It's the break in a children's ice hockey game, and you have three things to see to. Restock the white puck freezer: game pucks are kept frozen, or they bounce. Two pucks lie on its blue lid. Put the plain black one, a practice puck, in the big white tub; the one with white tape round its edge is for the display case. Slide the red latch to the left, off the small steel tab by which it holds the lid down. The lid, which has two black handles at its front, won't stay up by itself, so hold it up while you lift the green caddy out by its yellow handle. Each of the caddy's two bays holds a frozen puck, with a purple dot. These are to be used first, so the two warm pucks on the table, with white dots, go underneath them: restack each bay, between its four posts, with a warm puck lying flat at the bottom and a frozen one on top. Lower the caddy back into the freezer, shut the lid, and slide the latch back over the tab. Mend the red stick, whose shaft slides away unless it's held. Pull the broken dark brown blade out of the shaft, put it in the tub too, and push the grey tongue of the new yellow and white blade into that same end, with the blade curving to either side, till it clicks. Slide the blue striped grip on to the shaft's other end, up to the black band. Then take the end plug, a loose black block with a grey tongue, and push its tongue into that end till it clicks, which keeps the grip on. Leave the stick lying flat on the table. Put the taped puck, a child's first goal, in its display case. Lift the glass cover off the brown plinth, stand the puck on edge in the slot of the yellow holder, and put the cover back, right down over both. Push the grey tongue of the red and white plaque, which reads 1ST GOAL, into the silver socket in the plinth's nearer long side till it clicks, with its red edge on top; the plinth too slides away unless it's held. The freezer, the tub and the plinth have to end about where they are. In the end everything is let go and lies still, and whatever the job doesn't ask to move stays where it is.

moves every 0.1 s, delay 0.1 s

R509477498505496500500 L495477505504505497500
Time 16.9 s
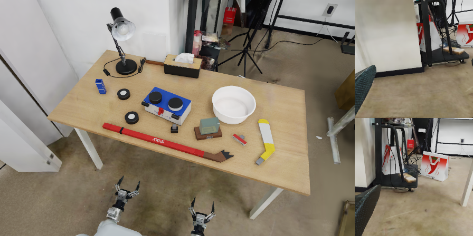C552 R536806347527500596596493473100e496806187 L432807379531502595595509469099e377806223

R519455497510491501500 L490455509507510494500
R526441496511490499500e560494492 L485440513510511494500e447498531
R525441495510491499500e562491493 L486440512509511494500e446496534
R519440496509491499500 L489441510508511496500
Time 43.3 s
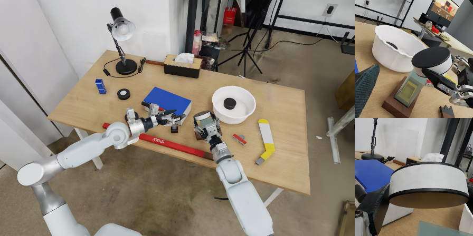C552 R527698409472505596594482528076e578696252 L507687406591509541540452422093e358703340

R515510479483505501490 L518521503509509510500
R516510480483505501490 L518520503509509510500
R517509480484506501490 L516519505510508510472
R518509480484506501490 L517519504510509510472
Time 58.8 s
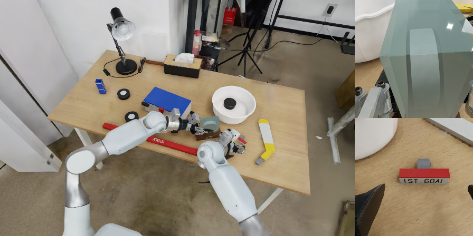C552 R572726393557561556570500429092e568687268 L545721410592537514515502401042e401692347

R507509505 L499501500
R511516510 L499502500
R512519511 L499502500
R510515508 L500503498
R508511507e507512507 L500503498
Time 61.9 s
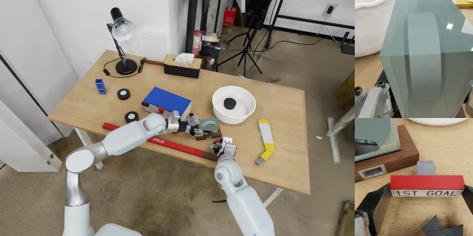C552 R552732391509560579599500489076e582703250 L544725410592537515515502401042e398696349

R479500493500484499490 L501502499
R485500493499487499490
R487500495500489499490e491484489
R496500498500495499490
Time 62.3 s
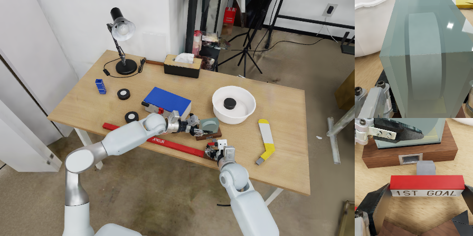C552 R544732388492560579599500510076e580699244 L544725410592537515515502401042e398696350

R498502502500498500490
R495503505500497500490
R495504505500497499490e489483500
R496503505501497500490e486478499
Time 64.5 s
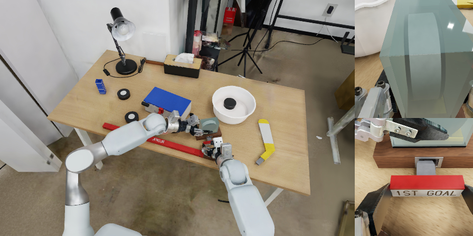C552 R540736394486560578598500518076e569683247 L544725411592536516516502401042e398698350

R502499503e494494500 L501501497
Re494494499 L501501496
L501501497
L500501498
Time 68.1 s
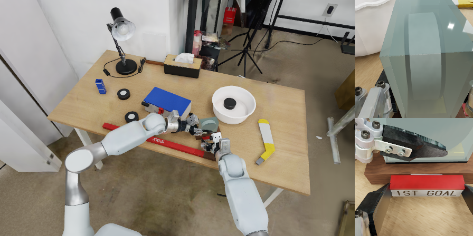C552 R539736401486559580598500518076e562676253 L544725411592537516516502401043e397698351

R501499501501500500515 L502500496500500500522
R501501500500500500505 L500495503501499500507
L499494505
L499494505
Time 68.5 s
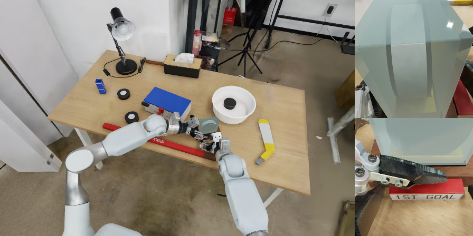C552 R539736401486558580598500518092e562676253 L545726409591538515515502401065e398698351

L499496504
L499497502
R501482487500499500500 L487487499
R502464475501497500500 L475476496
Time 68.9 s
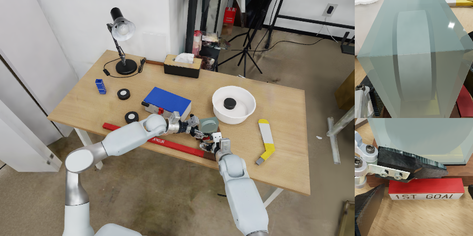C552 R539735399485559579598500518092e562677250 L543725409591538516516502401065e395696349

R500464475503491501500 L470470495
R497481479503486502500e506505480 L473473493
R500494487502490502500e500500489 L483483493
R500493488502490501460 L482482494
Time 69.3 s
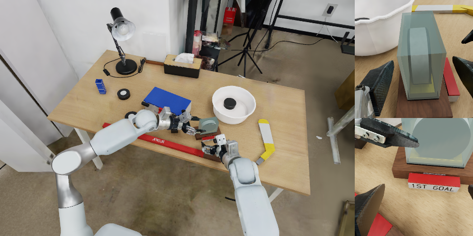C552 R538725391472555578594501533092e565679242 L532714409591537517517503401065e387693346

R496494485503486501460 L478480492
R500494490503490501466 L481481495
R499495490502490501485e502502498 L482495486500508500500e489493492
R495495486503486502495e502502500 L479509475499516502500e490497495
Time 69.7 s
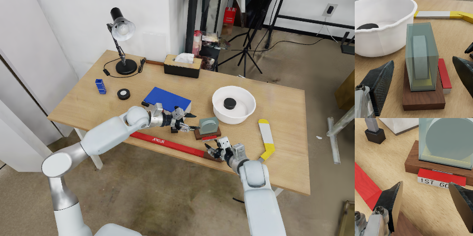C552 R536723385457552574587501550050e567681240 L526708404592537511511502401065e381691343

R501497490502491501500 L479509486500511502500
R500496490502491501500 L480505488500510501500
R495495486503486501500 L478508477500515501500
R499495490502489502500 L480507486499511501500
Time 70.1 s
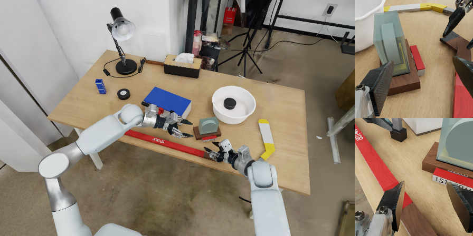C552 R535721380444549567577500564049e568682241 L517711394592540492490503401065e379691343

R499495490502490502500 L480509488499511501500
R496494488503488501500 L480510481500514501500
R498495490502490501500 L481509486499511501500
R500497496501495501500 L488513493499506501487
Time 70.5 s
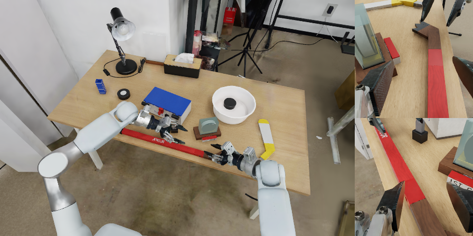C552 R534720375434546559566500575049e570685243 L509715388588541477474502404065e377693343

R500498499 L493516496500504501487
L494518496500503501490
L495515496499503500500
L496512496
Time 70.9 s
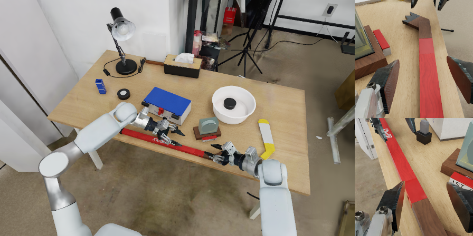C552 R534719375433546558565499576049e571685244 L507719386587541473469503405053e376695344

L497511497499502501500
L497510497
L497509498
L497510498500502500500
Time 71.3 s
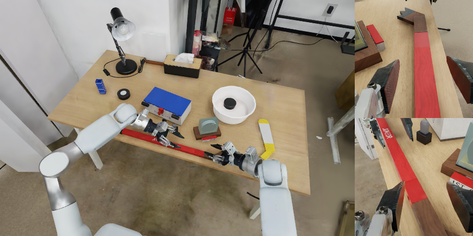C552 R534719375433546558565500576049e571685244 L506723385586542471467502406053e376696345

L498509498
L499506499
L499502500
L499502500
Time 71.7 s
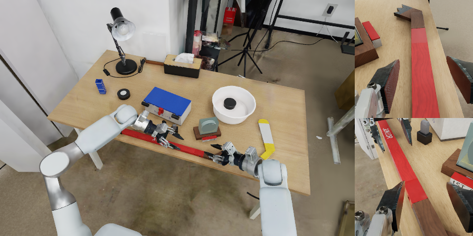C552 R534719375433546558565499576049e571685244 L506724385586542470466502406053e375697345

L499502500
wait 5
L505508498
L509514497
L510516495
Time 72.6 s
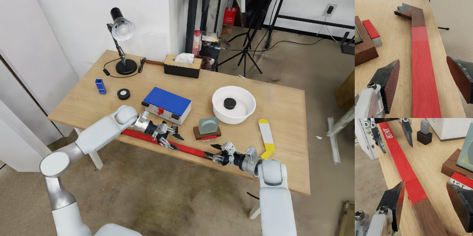C552 R534719375433546558565499576049e571685244 L507727385586541470466502406053e375697346

L510512496
L507508496
L505507497
L504506498
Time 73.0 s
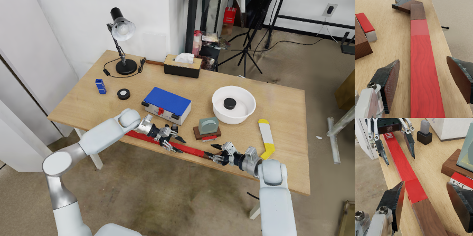C552 R534719375433546558565499576049e571685244 L509731384586542470466502406053e376699347

L504507499
L504508498
L504508498
L503507498
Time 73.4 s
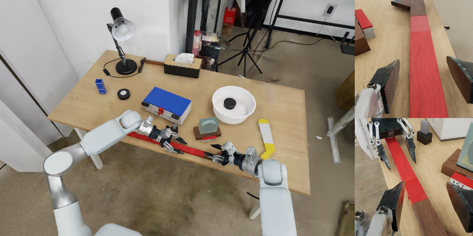C552 R534719375433546558565499576049e571685244 L510734384586541470466502406053e377699347

L502504499500500500460
L502502499500500501460
L501501499500500501460
L501501499500500500473
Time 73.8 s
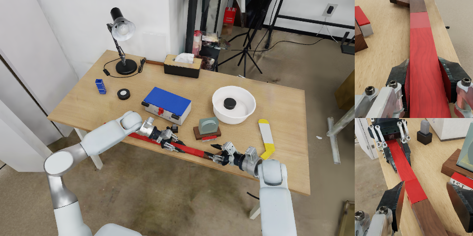C552 R534719375433546558565499576049e571685244 L511735383586541470466502406028e377700347

L501501499500500500473
L501501499500500500473
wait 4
L486500504
L471499509
L465499513
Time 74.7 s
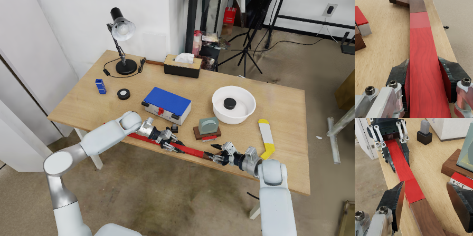C552 R534719375433546558565499576049e571685245 L504735384586541469465501406028e373700346

R492503502500495499500 L466499515
R484507504499489498500 L465498514
R484509507499489498500 L466498515
R484508508499489498500 L480498511
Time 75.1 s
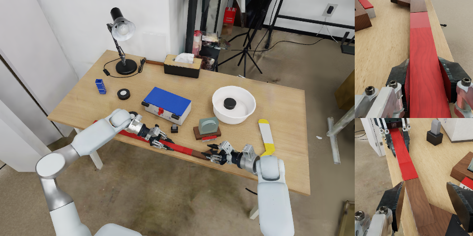C552 R529721376427547550556499583049e570684251 L493735388586541469465501406028e368701345

R483508507499488498500 L493498506
R484508507499490498500 L498498503
R493505506500495499500e501506516 L498498503
R494504504500495499500e502507513 L499498502
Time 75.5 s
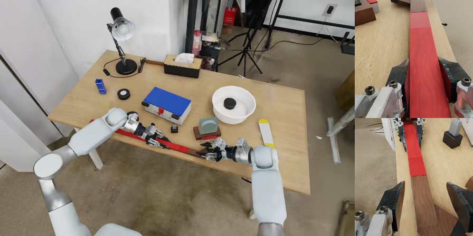C552 R523724377422549538543498590049e568685262 L491735389586541470466501406028e367702344

R493503503500495500500
R492504504500495499500
R493503504499495499500
R493503504499496499500
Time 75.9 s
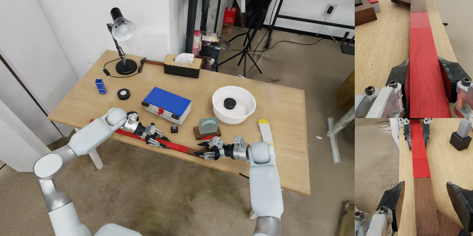C552 R520725378420550532537499593049e568686266 L491735389586542470466502406028e367702344

R494503504500496500500
R493503503500496500500e501507512
R496503503e503507508
R498500501
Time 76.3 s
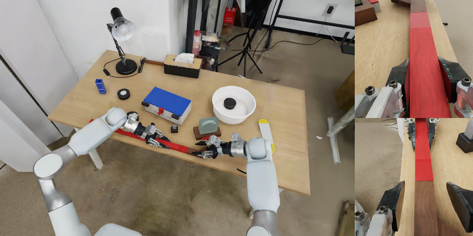C552 R518726379418550528532498595049e567687270 L491735389586542470466502406028e367702344

hold
hold
hold
R496508503
R492515504
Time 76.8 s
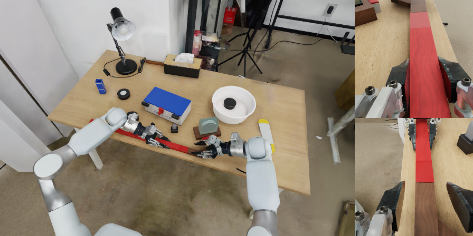C552 R518727379418550529532498595049e568688270 L491735389586542470466502406028e367702344

R490517502
R491514501
R495509501
R497508500
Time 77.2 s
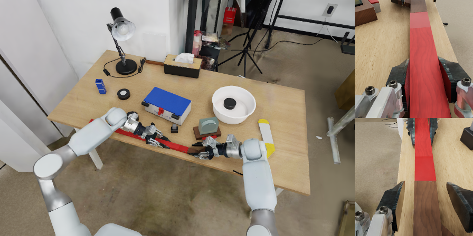C552 R515732380418550528532499595049e568689271 L491735389586542470466502406028e367702344

R498508501e506507499
R498509501e506508499
R497507501
R497507500
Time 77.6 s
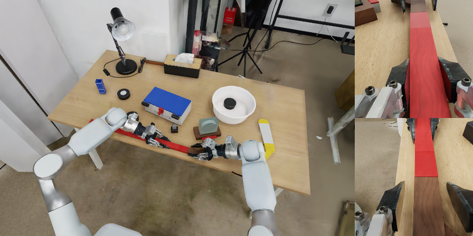C552 R514735380418550529532499595049e570691271 L491735389586542470466502406028e367702344

R498507500
R499505500500500500460
R500503501500500500460
R500501501500500500462
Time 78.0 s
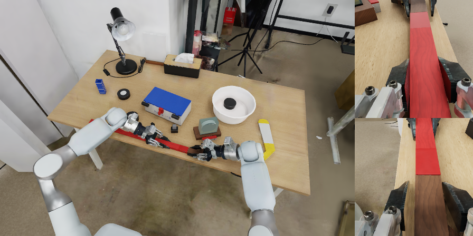C552 R513736381418550529532498595028e570691271 L491735389586542470466502406028e367702344

R500501500500500500473
R500501500500500500473
R500501500500500500473
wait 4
R505501498
R511501496
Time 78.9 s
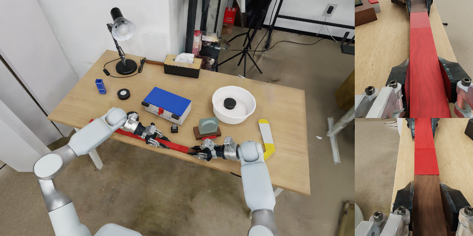C552 R514736381418550529532498595028e571691271 L491734389586542470466502406028e367702344

R522501492
R530501490
R530490490
R527478492
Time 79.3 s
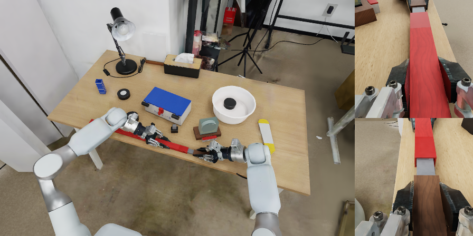C552 R523736377418550528532499595028e572693268 L491734389586541470466502406028e366702344

R516480497
R513475503501506500490e504501490
R511469503501509501490e506501484
R511461503503509502490
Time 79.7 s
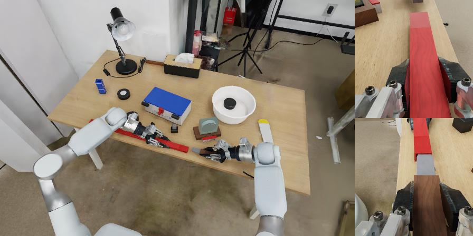C552 R530725377420550535540499592028e574692263 L491734390586541470466502406028e366702344

R512465505503513503490
R515468509503517504490
R516471508503519504490
R514473509503519503490
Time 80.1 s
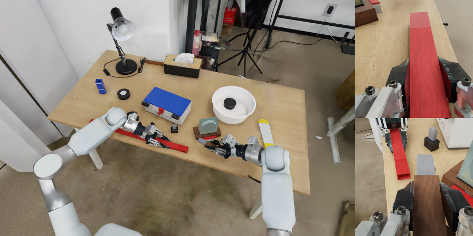C552 R536713381430544556561498579028e575692254 L491734390586541470466502406028e367701344

R512477509503516503490 L514501495
R511480510503514503490 L528500490
R510486509501512502490 L533500486
R511487513501512502490 L533501485
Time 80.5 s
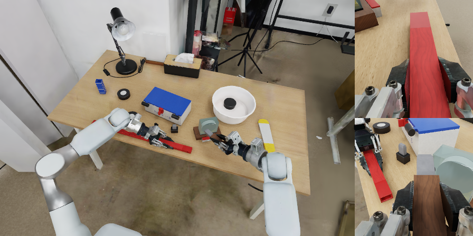C552 R540707385440540569575498566028e576692247 L499734387586542470466502406028e370700345

R513487520502514501490 L534501487
R513489519501512501490 L532501486
R511491522501511501490e490486505 L531501487
R514493530501512500490e487483511 L531501489
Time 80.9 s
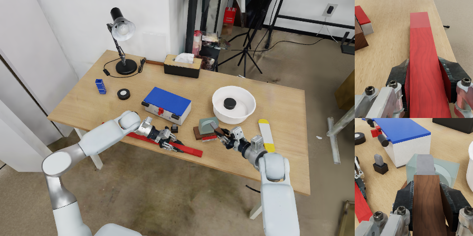C552 R545703394452537579585500552028e574690247 L511734383586542471467502406028e377699347

R517497533500513499490 L533501487e518503507
R517498533500512500490 L532500488e518503507
R516499533500511500490 L531500489
R515498534500511500490 L531499490
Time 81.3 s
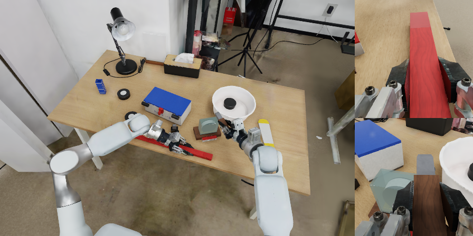C552 R552703407467538586593499536028e570685253 L524734378586542470466502406028e384699349

R510497524501508500490 L521499493
R510497523501508500490e487489517 L521500494
R513497529500510500490e484488522 L525500493
R515500534499511499490 L531500488
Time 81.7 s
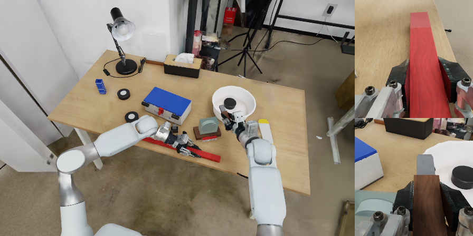C552 R556703419478538590597500524028e566683261 L533734375586542470466502406028e390699350

R512499524500508499490 L521500492
R511497524501508500490 L521499494
R514496529501510500490 L526499494
R514498534500511500490 L532499489
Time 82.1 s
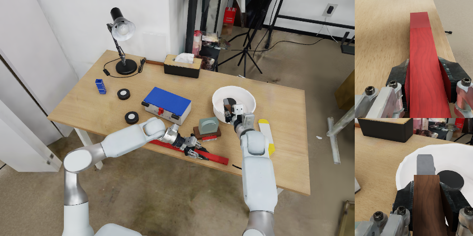C552 R562703430491538592599500510028e562681270 L542734372586542470466502406028e397699351

R510497524500507500490 L521500493
R510496524501507500490 L509499499e504508504
R515496529501510500490e481501529 L502499502e499508504
R513497534500511499490e476503537 L501499501
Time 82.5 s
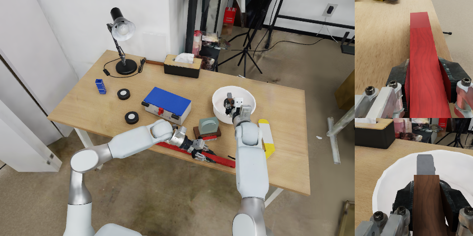C552 R566704441502538593600500498028e556682281 L548734369586542470466502406028e402700352

R511496523500508499490
R514498523500508500490
R516499529500510500490
R513502535500511500490
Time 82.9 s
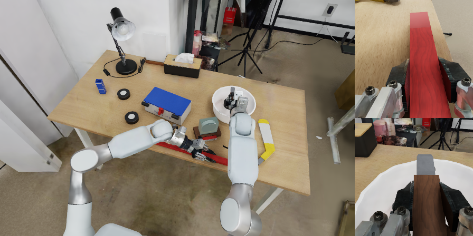C552 R572705452514539591599499485028e549686294 L548734370586542470466502406028e402700352

R510513524498508500490
R508524514496505501490
R505517506497502501490 Le498506503
R501516503497500501490 Le498507503
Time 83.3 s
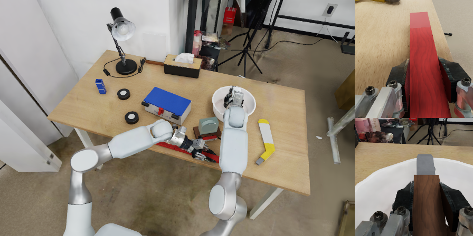C552 R575713459521544588597499477028e544692304 L548734370586542470466502406028e401701352

R500516501497500501490
R500520501496500501490
R499513501
R499507501498500500490
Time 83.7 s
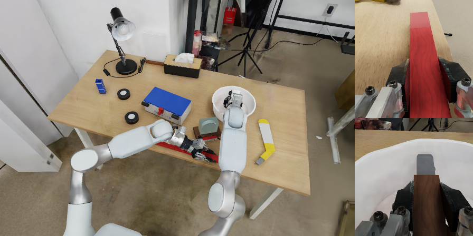C552 R575720459520548585597500477028e544695307 L548734370586541470466502406028e401702353

R499507501
R499509501498500500490
R499509500
R500505501e503505501
